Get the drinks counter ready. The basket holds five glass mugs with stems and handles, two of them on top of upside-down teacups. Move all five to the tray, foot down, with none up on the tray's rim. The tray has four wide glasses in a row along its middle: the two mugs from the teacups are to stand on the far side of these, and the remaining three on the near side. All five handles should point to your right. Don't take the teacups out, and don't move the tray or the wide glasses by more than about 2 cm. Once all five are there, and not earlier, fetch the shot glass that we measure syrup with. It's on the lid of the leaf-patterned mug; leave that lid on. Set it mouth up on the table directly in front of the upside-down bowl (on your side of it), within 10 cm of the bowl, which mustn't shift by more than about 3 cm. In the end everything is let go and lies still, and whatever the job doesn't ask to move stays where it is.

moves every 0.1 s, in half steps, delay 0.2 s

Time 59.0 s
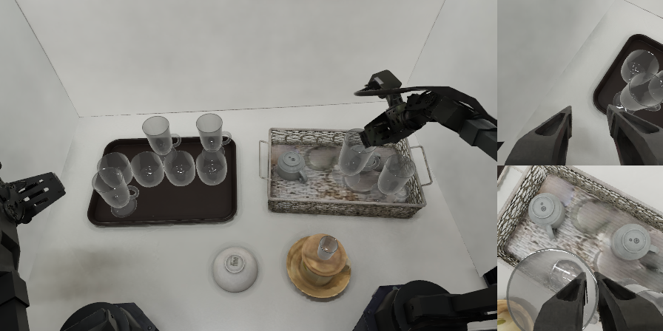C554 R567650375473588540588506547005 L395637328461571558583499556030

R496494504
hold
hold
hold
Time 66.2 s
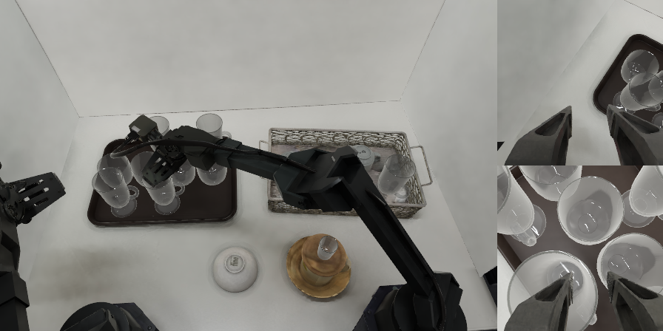C554 R444678372461588527556500583031 L395637328461571558583499556030

R491492491
R493478491
R494454494
R494434494
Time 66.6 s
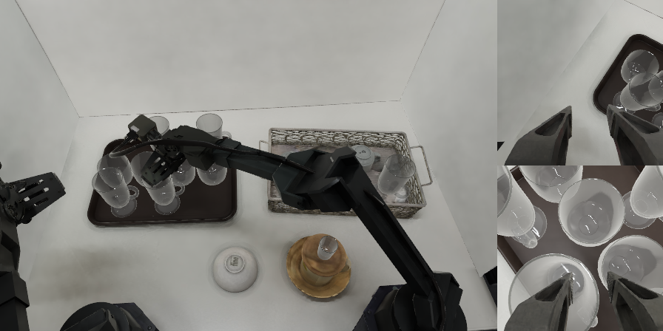C554 R443677372460588527556500583031 L395637328461571558583499556030

R510428495502502500500
R526426498502504500500
R572446497498512496500
R616470499497520492500
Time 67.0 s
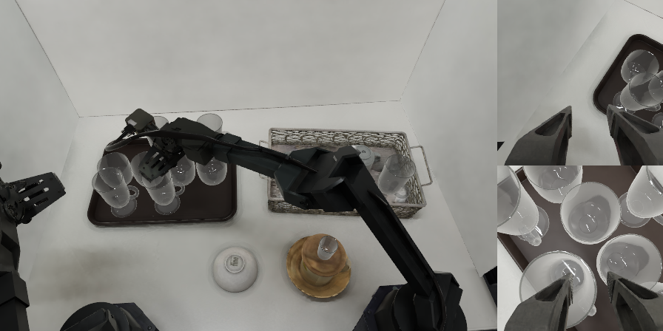C554 R445671371462589526556500583031 L395637328461571558583499556030

R650478507495526490500
R670484513493528487500
R676488511493528487500
R674492507491528489500
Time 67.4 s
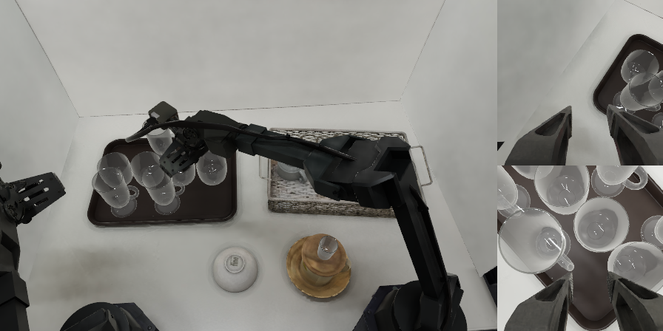C554 R463666370470591527565499576031 L395637328461571558583499556030

R672494503489528489500
R672496501489528489500
R672498501487530489500
R673502497485528491500
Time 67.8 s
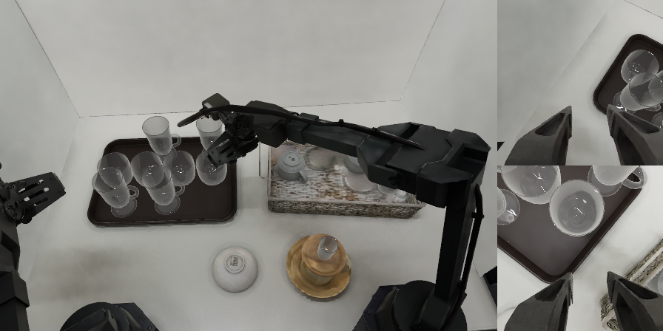C554 R492664372480595526576498565031 L395637328461571558583499556030

R673504495485528491500
R673502495484528493500
R673504493482526493500
R671504493480526495500
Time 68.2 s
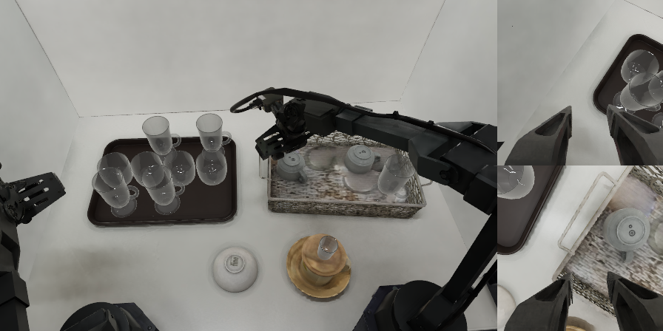C554 R522663373489597521586498551031 L395637328461571558583499556030

R671506493480528497500
R671506491480528497500
R669506491480528499500
R667508490480526501500
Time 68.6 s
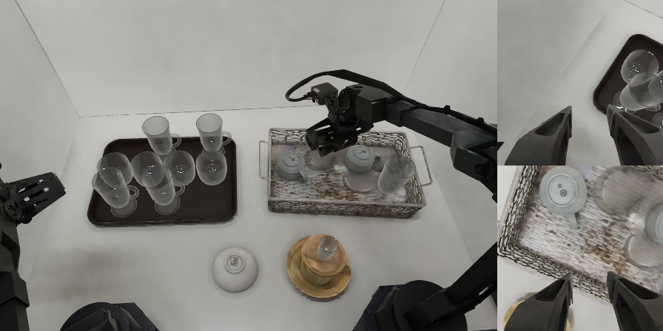C554 R551662374494599514593500536031 L395637328461571558583499556030

R665506490482526503500
R665504496482528505500
R649508497484526505500
R631508496486522505500
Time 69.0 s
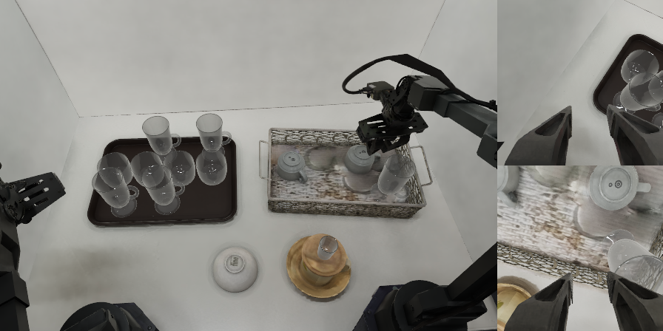C554 R580662374495600505598504521031 L395637328461571558583499556030

R588508497490514505500
R552510496492508503500
R518510497494504504500
R506508496
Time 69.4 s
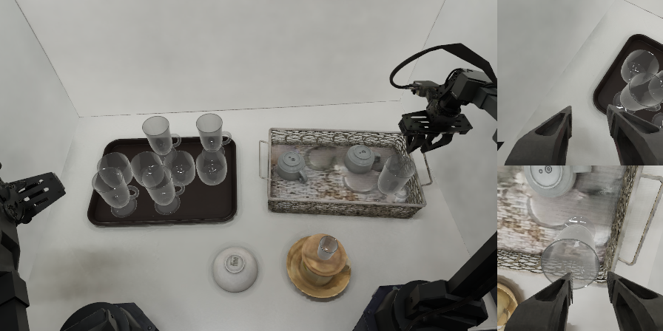C554 R601661374493600499599507508031 L395637328461571558583499556030

R502510496
R502510496
R502510494
R502508496
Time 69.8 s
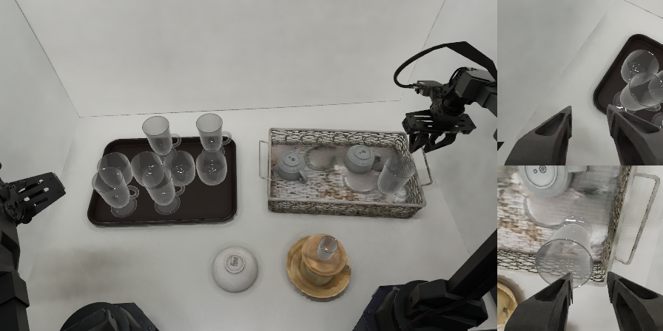C554 R602661374493600499599507507031 L395637328461571558583499556030

R500506496
R500504498
hold
hold
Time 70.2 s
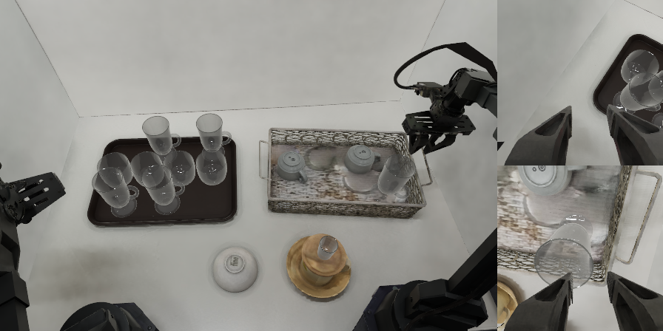C554 R603662374492600497599508507031 L395637328461571558583499556030

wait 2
R501506488500524500500
R502510476500548500500
R499522466500562500500
R501526462500564498500
R498530474500540498500
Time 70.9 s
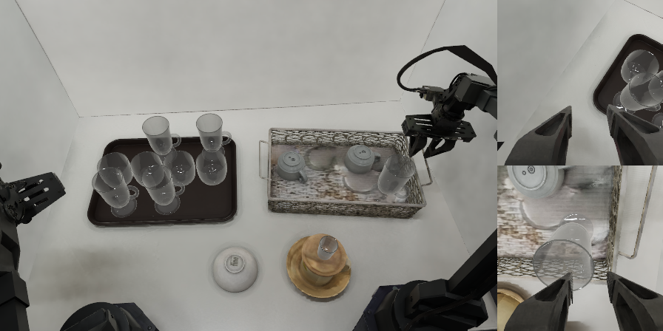C554 R603664372492600498599508489031 L395637328461571558583499556030

R499528486502518498500
R499538492
R498550494
R499554492
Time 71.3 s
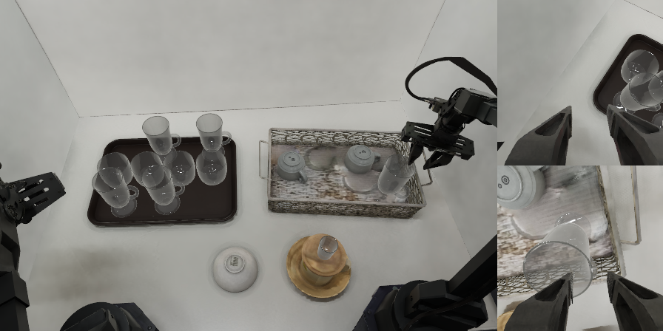C554 R603669369493600500594507467031 L395637328461571558583499556030

R497550492
R497532492
R497518492
R499510492
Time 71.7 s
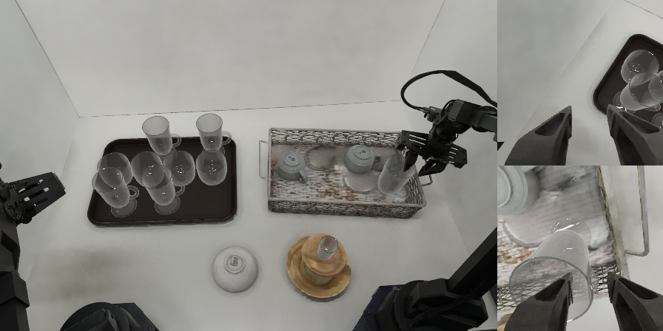C554 R603676369493600501594507467031 L395637328461571558583499556030

R499506492
R499506492
R497504492
R496504494
R498504496
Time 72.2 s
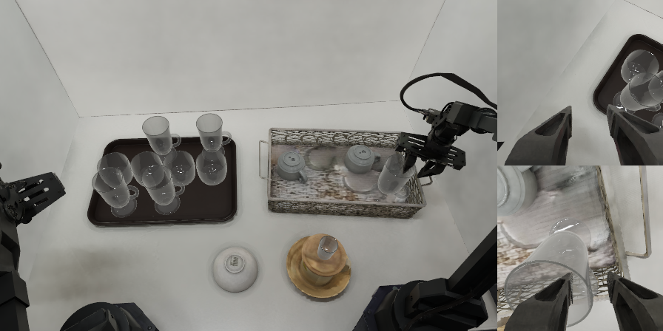C554 R603678369493600501594507466031 L395637328461571558583499556030

hold
hold
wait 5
R500498500500500500470
R500498500500500500470
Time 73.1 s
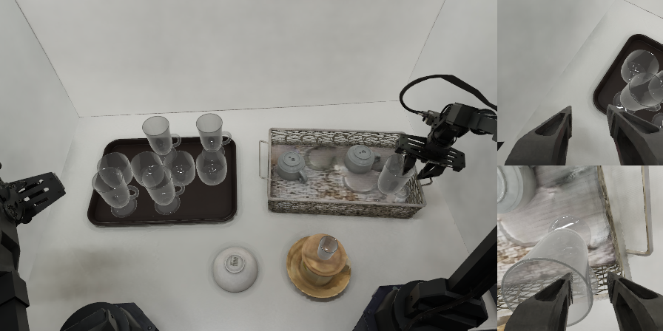C554 R603678368493600500594507466031 L395637328461571558583499556030

R500500500500500500483
hold
hold
hold
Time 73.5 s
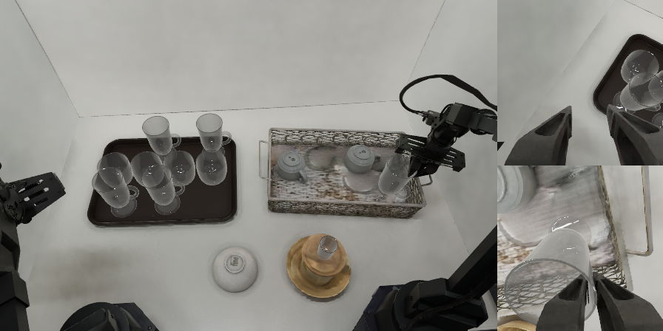C554 R603678368493600500594507466003 L395637328461571558583499556030

R500484500
R500468500
R500430502
R503392510
R503372514506500498498
R503368514506500498498
